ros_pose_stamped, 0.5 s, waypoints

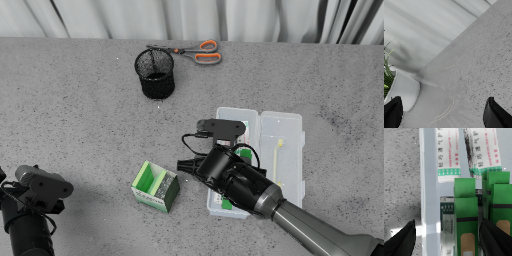R 310 -26 61, 38 -5 -93, -8 -100 2, 57. L 253 349 188, 87 44 -23, 8 -57 -82, 74. Camera 3 5 859, 45 4 -89, 4 -100 -2
right_pose: {position: {x: 0.3096, y: -0.0261, z: 0.0609}, orientation: {x: 0.980, y: -0.037, z: 0.192, w: 0.018}}
right_gripper: {position: 0.0571}
left_pose: {position: {x: 0.2526, y: 0.3491, z: 0.1883}, orientation: {x: -0.756, y: 0.204, z: -0.463, w: 0.415}}
left_gripper: {position: 0.0736}

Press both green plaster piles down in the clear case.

right_pose: {position: {x: 0.3103, y: -0.0268, z: 0.0443}, orientation: {x: 0.980, y: -0.039, z: 0.194, w: 0.018}}
right_gripper: {position: 0.0564}
left_pose: {position: {x: 0.2527, y: 0.3490, z: 0.1885}, orientation: {x: -0.756, y: 0.204, z: -0.463, w: 0.415}}
left_gripper: {position: 0.0740}
